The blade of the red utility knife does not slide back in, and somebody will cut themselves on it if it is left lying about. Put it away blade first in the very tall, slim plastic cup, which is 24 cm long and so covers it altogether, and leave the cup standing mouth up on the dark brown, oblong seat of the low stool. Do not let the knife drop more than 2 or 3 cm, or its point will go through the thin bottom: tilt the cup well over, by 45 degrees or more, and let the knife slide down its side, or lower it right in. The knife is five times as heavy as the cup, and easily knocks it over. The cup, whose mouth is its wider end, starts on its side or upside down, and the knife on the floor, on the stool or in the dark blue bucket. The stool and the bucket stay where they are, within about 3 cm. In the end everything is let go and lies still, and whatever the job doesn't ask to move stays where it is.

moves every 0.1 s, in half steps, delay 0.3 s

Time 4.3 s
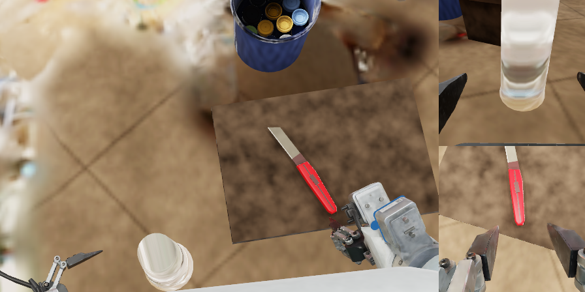C575 R545747289480587544587496548051e631655205 L459773268583531546549498413102e408680178

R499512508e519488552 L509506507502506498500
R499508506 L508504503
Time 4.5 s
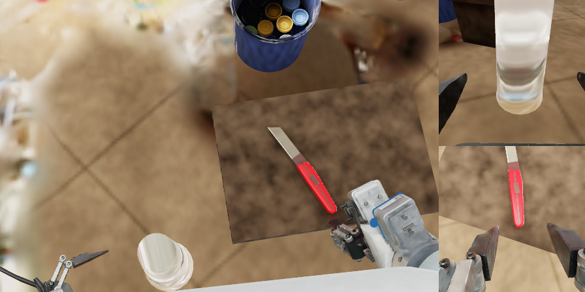C575 R544748290479587544587496549051e632655208 L461774267585530544547499412102e410681178

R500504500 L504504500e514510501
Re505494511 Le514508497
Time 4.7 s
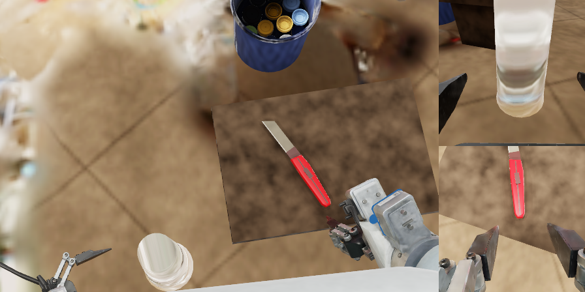C575 R544749291478588542586497550051e634654212 L462774268586529542544500410102e411683180

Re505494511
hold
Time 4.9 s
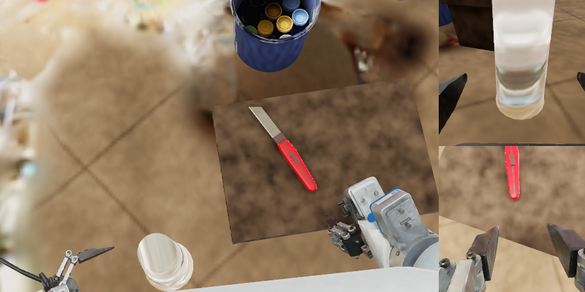C575 R544750290478588542586497550051e634654214 L462775268586528542544500410102e411684181

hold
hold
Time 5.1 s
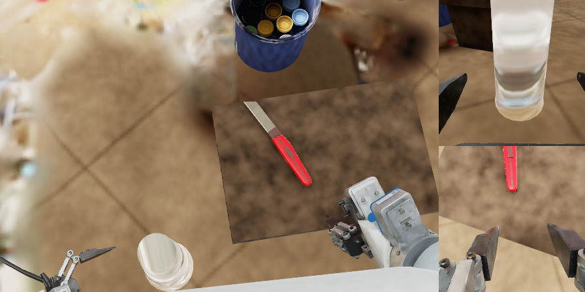C575 R544750290478588542586497550051e635653215 L462775269586528542544500410102e413684181

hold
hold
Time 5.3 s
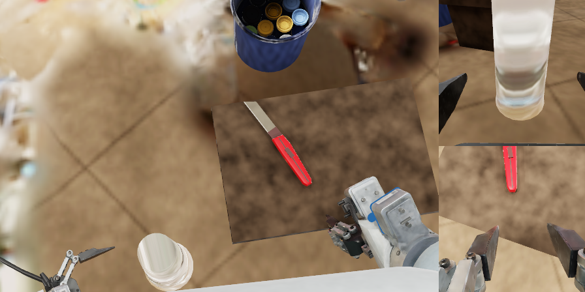C575 R544750290478588542586497550051e634654216 L462775268586528542544500410102e413684181

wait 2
R480488520498498500500 L515504508
R462476538 L531510515
R468476535e490526535 L525504515
R468494533e491522545 L525504515
R466506541 L530510517e529518507
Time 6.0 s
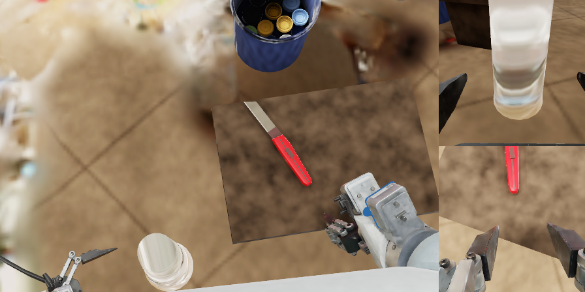C575 R541748294479589541586497551051e633657217 L465776269586529542544499410102e414685181

R467530543502500500494 L540510522502500498494e537522510
R480550536502498500494 L534508524502498500494
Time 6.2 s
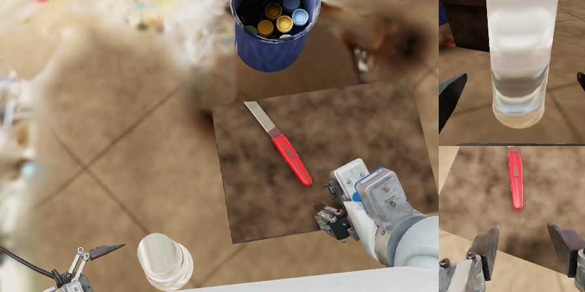C575 R538747296478588541586498551051e632660220 L467776270586528542544500410102e416686181

R490544517e496508540 L518504518
R496536516500500500492e501498546 L517500514
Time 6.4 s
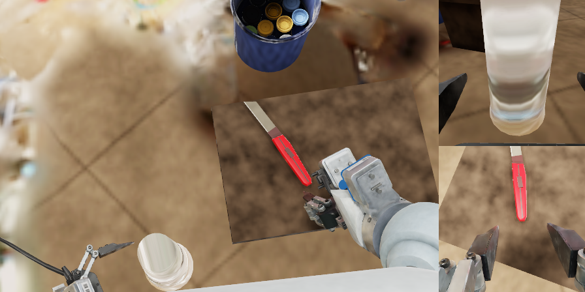C575 R534749302478588542586497551049e629665225 L472778272586528542544499410100e419689182

R494534517500500498492 L517502514
R494534515500500498495 L517502510
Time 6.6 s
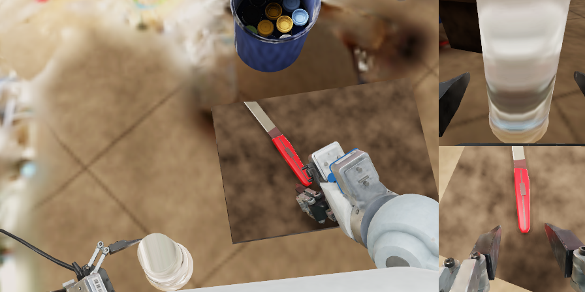C575 R532754303477588541586498551045e628667229 L474779273586529542544500410096e421690183

R493526513e496502534 L513502507
R497518506e504490539 L508500505
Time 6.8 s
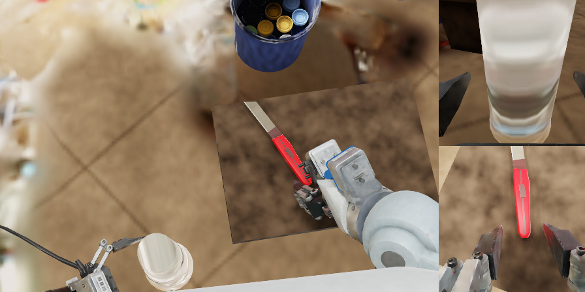C575 R532757305477588541586498551039e627668232 L475779274586529542544500410096e422690183

R501514506 L507500507
R499514506 L507500507
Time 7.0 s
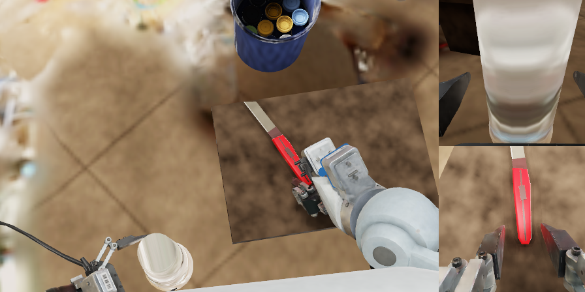C575 R531760306477588542586498551038e626669235 L476780275586529542544500410096e423691184

R495514508 L509500507
R493512507e501494532 L510502505e514508505
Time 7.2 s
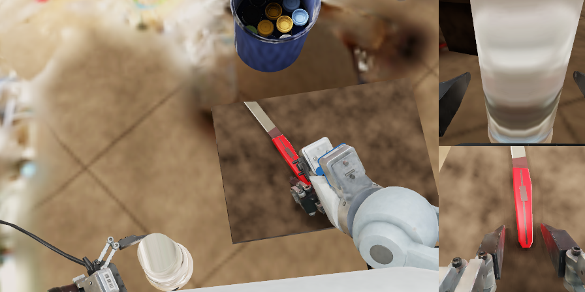C575 R531761307478588542586497551038e626668237 L477780275586529542544500410096e423691184

R495514508e502490538 L509500507e514508505
R501514508 L505500509
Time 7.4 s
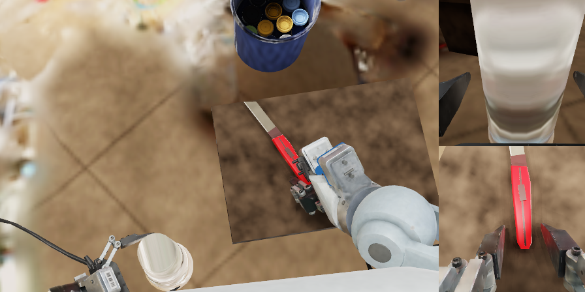C575 R531763308478588542586497551038e626668239 L478780275586529542544500410096e424691184

R500510504 L501500506
R496504500500500500461 L502498504500500500460
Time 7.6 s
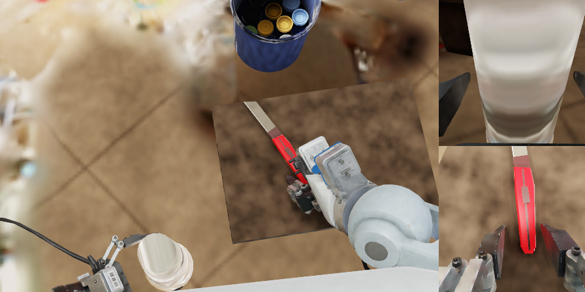C575 R530764308477588542586498551038e626668242 L479780275586528542544500410096e425692184

R496500500500500500461e503494512 L500498504500500500460
R498500500500500500474e503492512 L500498504502500498460
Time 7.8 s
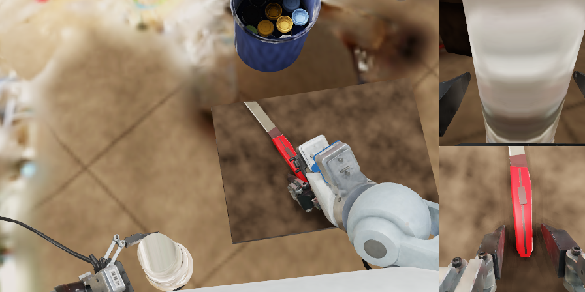C575 R531765309478588542586497551038e626668243 L479780276586528542544500410096e425692184

R500498502500500500483 L500498504502500498460
R502500500500500500483 L500500504500500500460
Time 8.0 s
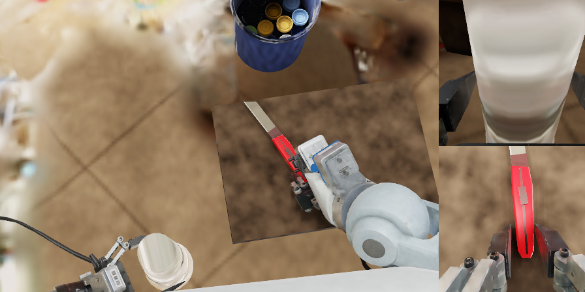C575 R530765309478588542586497551017e626668244 L479781276586529542544499410076e425692184

R500500500500500500483 L502498502500500500460
hold
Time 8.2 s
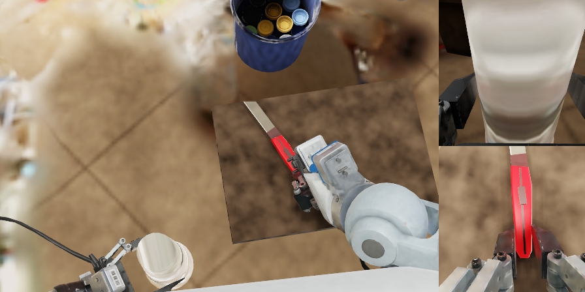C575 R530765309478588542586497551017e626667244 L479781276586528542544500410076e425692185

hold
hold
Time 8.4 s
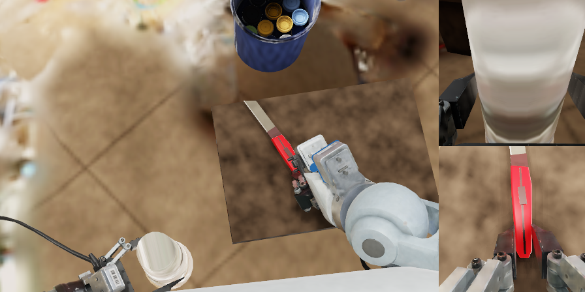C575 R530765309478588542586497551017e626667244 L479781276586528542544500410076e425692185

hold
hold
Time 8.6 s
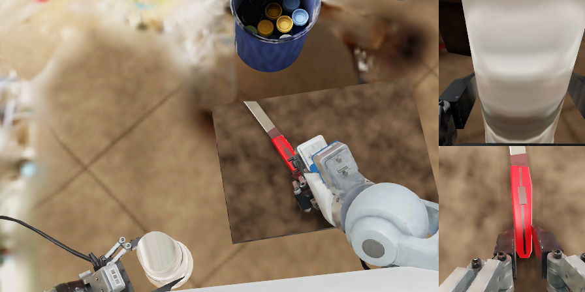C575 R530765309478588542586497551017e626667244 L479781276586528542544500410076e425692185

R500476500500494500490 L500472500502502502490
R500452500500488498490 L500446500505502507490
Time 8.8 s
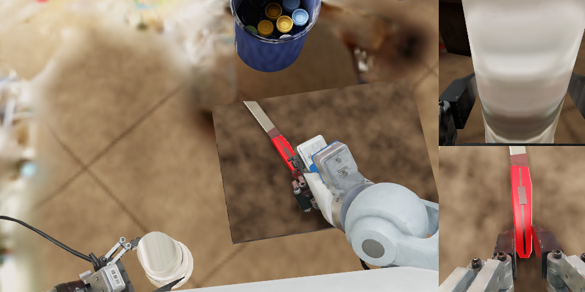C575 R530765309478588542586497551017e626667245 L479780276586528542544500410076e425692184

R497448506503476494490 L501432506514506516490
R493456509503466492490e517452546 L507428509522508520490
R499464512501464490490e516446556 L514428520526508519490
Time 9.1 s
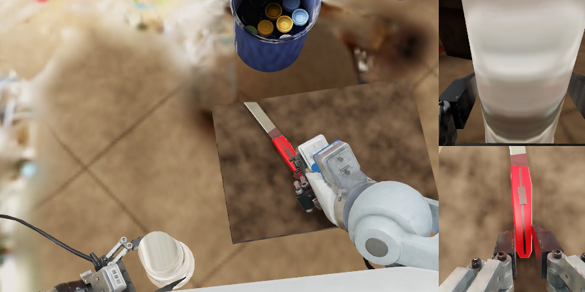C575 R531763308478589541584497554017e627665245 L479777276586529542544501410076e424691182

R500464518501462490490 L520434522526510517490
R500466522503464490490 L521440526529508515490
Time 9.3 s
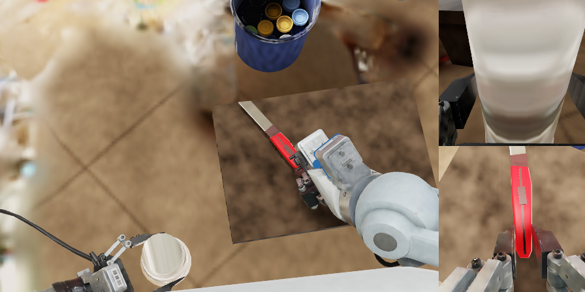C575 R530757309475589538576494565017e629660249 L480769277585533542540512409076e423687176

R501468524503464490490 L523444527531508511490
R503470526503462490490 L526450525531508509490e488494497
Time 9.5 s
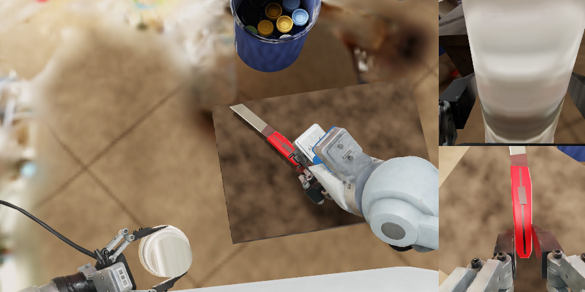C575 R530753310473590534566492575017e631654255 L482763279584535542536522409076e424685173

R509472533503464488490 L523454529531508509490e481494504
R509476533501466488490e487426565 L526458519529510507490
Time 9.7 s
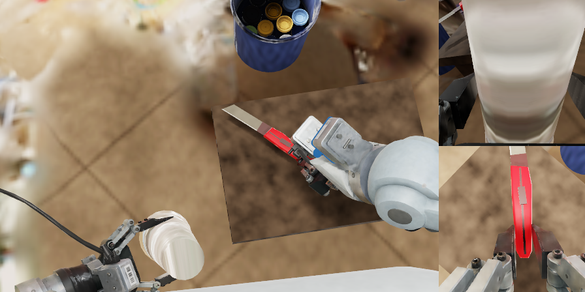C575 R529750312471591531555489583017e631647262 L485757281584533543532534412076e424685172

R504474535503464488490 L526458521530510505490
R506474537503464490490 L526462523532508505490e478500514
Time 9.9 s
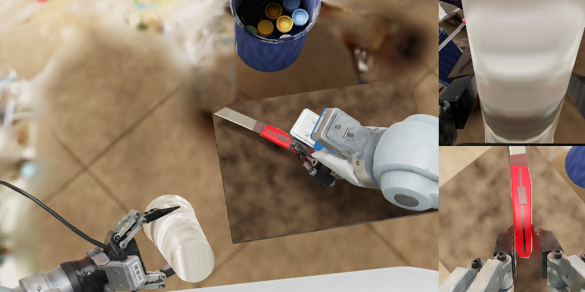C575 R530748314471591528546488588017e631642267 L486754284584532545530543415076e423684172

R504476535501464490490 L524464523532508503490e433486529
R506476539501466490490e477446544 L529468511530512503490
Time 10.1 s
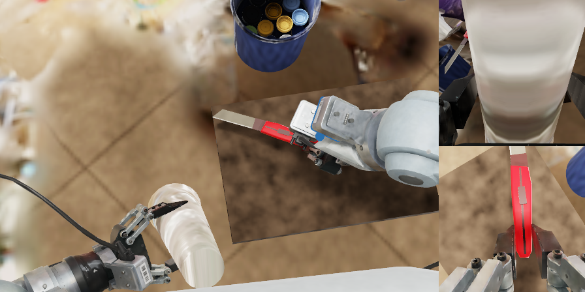C575 R530745317471592525533486593017e630635273 L489750286585529545525553419076e423684173

R504474539501466490490e473442547 L529472511530512503490
R508474541503464488490 L529474509530510501490e436488550
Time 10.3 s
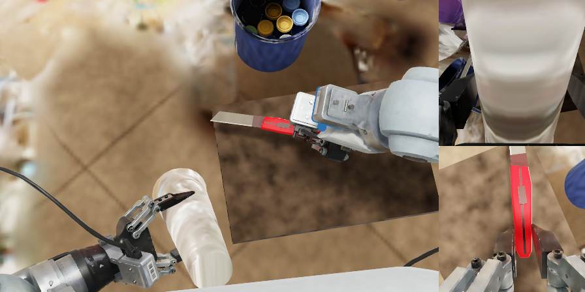C575 R531742321471594520516484597017e628628278 L492744289585524546522565427076e418684175

R506476541501464490490 L527480509530510501490
R506476541501464490490 L528482505530510501490
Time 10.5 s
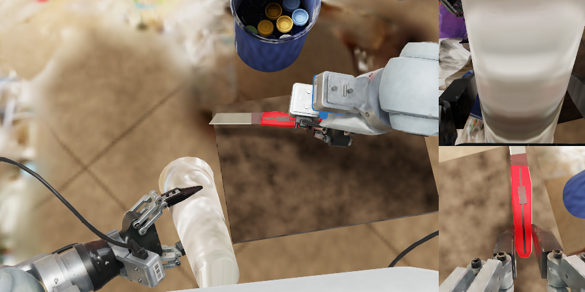C575 R531740323471594517506484599017e626625281 L494742290587520546519571432076e412683178

R507474545501466490490 L527480509530510499490e473502545
R507474545501466490490 L525484507528510499490e477506548
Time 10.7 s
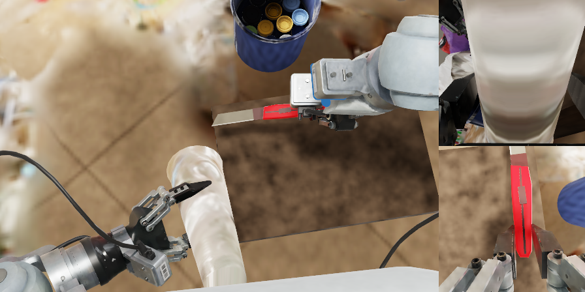C575 R531737327473595512488484598017e623619286 L498738292588514544516581443076e406682184

R507474547501466490490e462458534 L523486506528510501490
R507474545501466490490e460462532 L523486506528510499490
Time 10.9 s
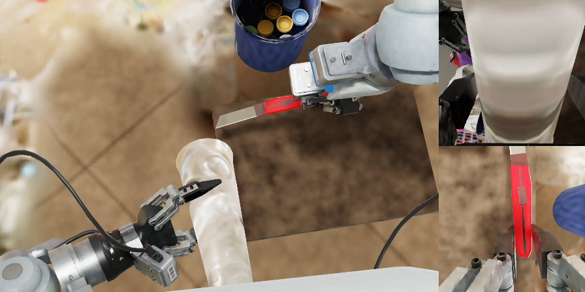C575 R532735331474596508475485596017e620615289 L501735293590508543515587452076e404683188

R509472549501464490490 L525484511530510497490e491512549
R507470547501464490490 L525488509530510499490e484506559
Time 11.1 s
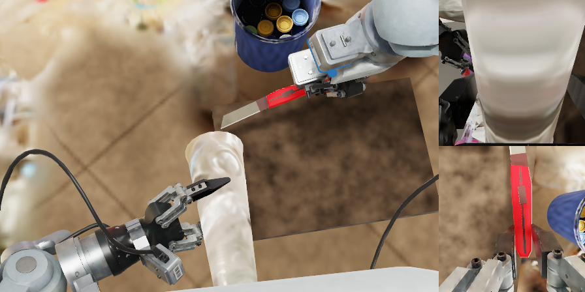C575 R532732335476597505462486591017e616611293 L504733293592504540513591462076e403684192

R507468549501466490490 L524492504530510499490
R505466549499466490490 L524490504528510497490
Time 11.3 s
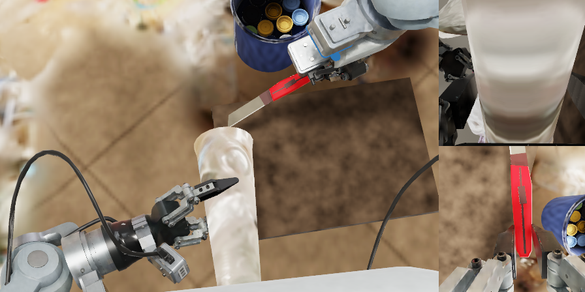C575 R532729338479598502449488585017e612607296 L507730294593497537514595472076e403685197

R505466551499466490490 L525490507528510497490e491506563
R505462551501466490490 L523488508530510497490e486502573
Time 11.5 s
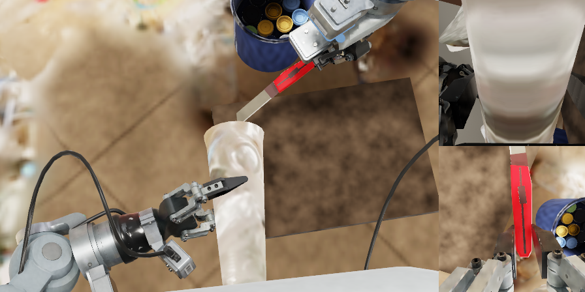C575 R533726343482598499438490577017e608605298 L510729294594493532513598483076e403686202

R505458549501466490490 L522494502530512499490
R501450546499466490490 L522494504528510497490
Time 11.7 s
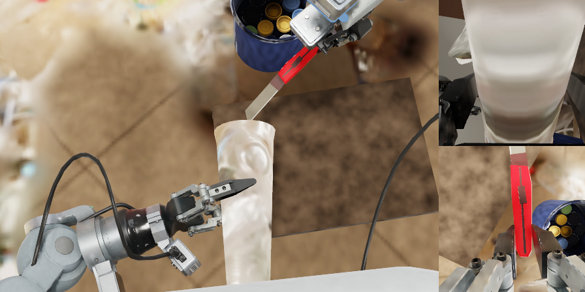C575 R533722347486599496427493568017e604603301 L513727295595487528515599493076e402687208

R497446544499466490490e460490518 L523490506529510495490
R492442533499468492490e466486515 L519492508526510497490e506504561
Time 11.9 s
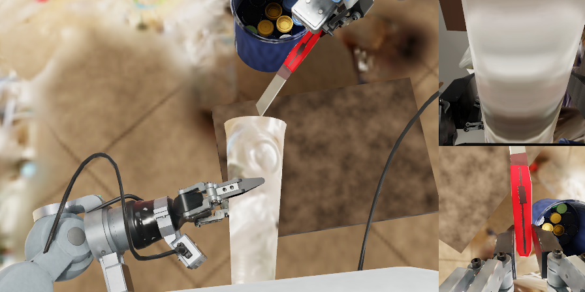C575 R534718351490599494419496558017e599600303 L515725295596484522516599504076e402688214

R488448517499472494490 L515494508522508498490e502498557
R491456511499478494490 L512498503518506500490
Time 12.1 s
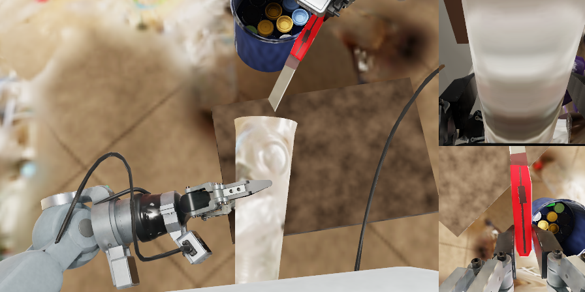C575 R534713355496600492412500547017e595599305 L518724295597479516519597514076e404689219

R491464505498484496490 L512498503514504497490
R492470501498488498490 L512496503510504499490
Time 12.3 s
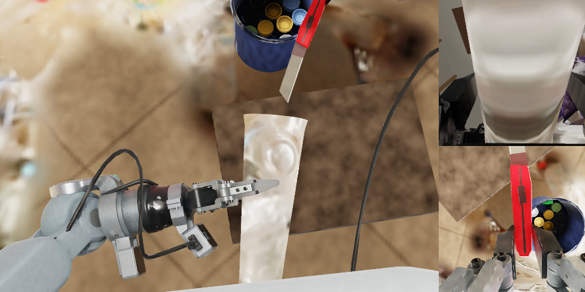C575 R533708356499600490407503537017e592597306 L520722295597477511520595522076e405690224

R492476501498490498490e478472502 L510498505508502501490
R494480501500492498490e476470501 L508496505506502499490
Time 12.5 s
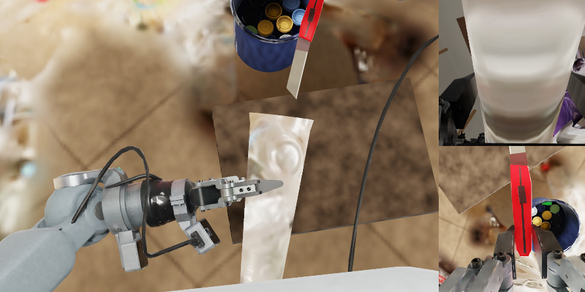C575 R533705357501599489405504532017e591596307 L521722295597476509521594526076e405690226

R500484502500492496490 L508498503504502498490
R498486498498492496490 L506500503506502501490
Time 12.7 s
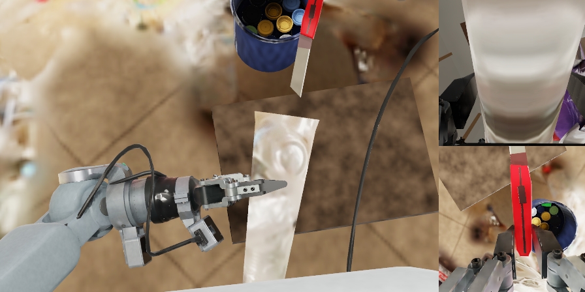C575 R532702356502599488404505527017e589593307 L522721296597475507522593529076e406690228

R496486500498492498490 L506498503506502501490e498496516
R496484502500494498490 L506496505506502499490
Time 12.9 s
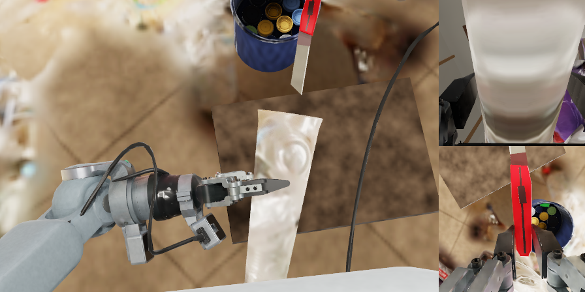C575 R532700357503599489403506525017e587591307 L523721296597474506523593530076e407691229

R496488502e482476498 L504500502
R494494499e484478498 L502504502
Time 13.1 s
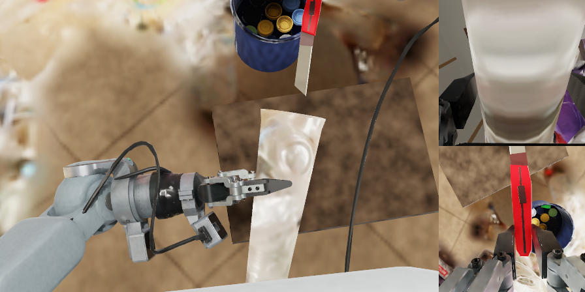C575 R532699356505599488403507521017e586590307 L524720296597474504523592532076e407691231

R504498500
hold
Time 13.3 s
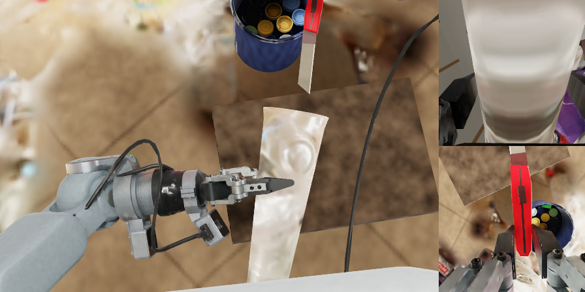C575 R531697356505599488402507521017e585588307 L524720296596473503524591533076e408691232

hold
hold
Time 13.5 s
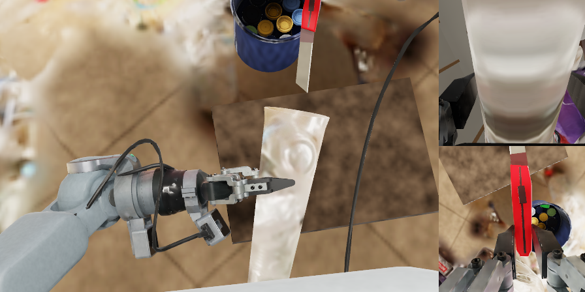C575 R531697357505599488402508521017e584587306 L524720296596473503524591533076e408691232

hold
hold
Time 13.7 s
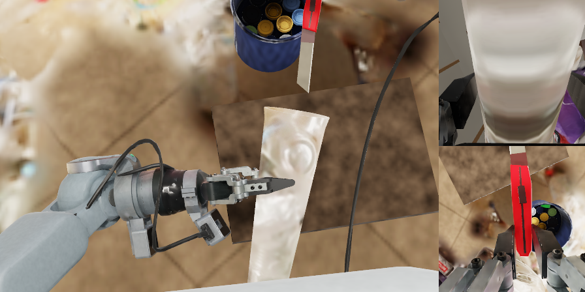C575 R531697356506599488402508521017e584587306 L524720296596474503524591533076e408691232

R495508471502498500490
R490516443506498501490
R494516445
R494522445
R492530443
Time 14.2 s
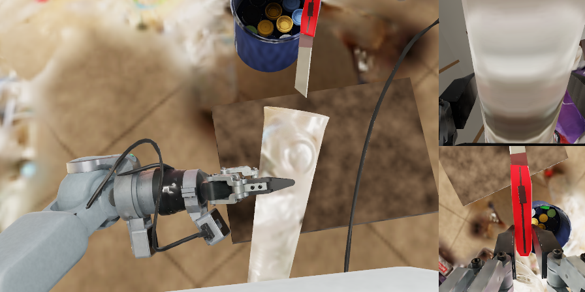C575 R530699352505599491402507521017e586586305 L524720296596474503524591533076e408691232

R493526449
R493528449494498499490
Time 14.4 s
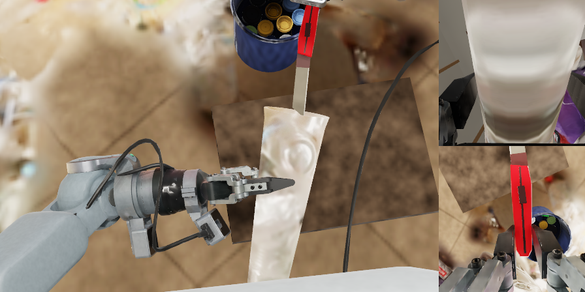C575 R529700347505599491402507520017e588585304 L524720296596474503524591534076e408691232

R494536445492500501490
R495534451494500501490
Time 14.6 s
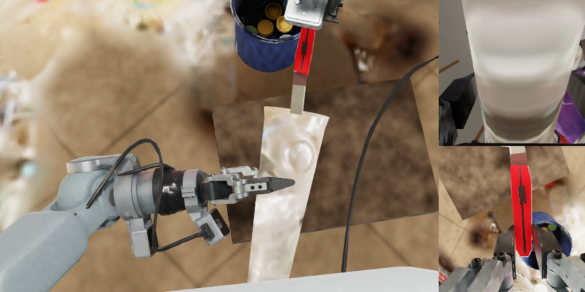C575 R528703342505599491402507520017e589585304 L524720296596474503524591534076e408691232

R495532449494500501490
R492536445494500501490
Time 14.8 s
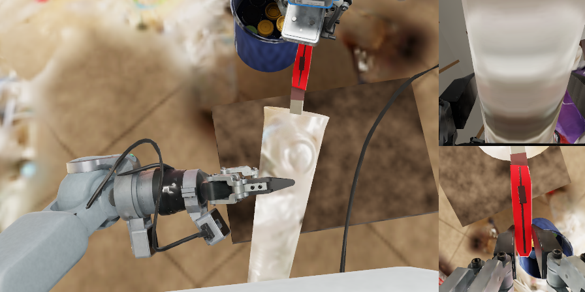C575 R527706336505599488402507520017e589586304 L524720296596474503524591534076e408691232

R495532451494500499490
R495532451
